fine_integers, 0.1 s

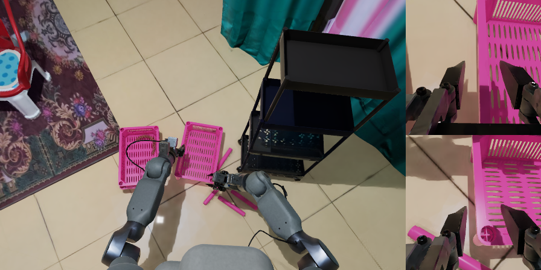R 470 20 98, 21 66 -72, 98 -12 18, 38. L 639 168 98, 67 -20 -72, -12 -98 17, 38. Camera 68 50 1516, 41 1 -91, 6 -100 2
47028,1990,9811,-18966,-18044,-9309,3838,63926,16776,9816,27381,-704,10701,3787

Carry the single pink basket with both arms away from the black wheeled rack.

47334,3768,7750,-18872,-18076,-9235,3780,65629,16023,7713,27405,-602,10646,3762
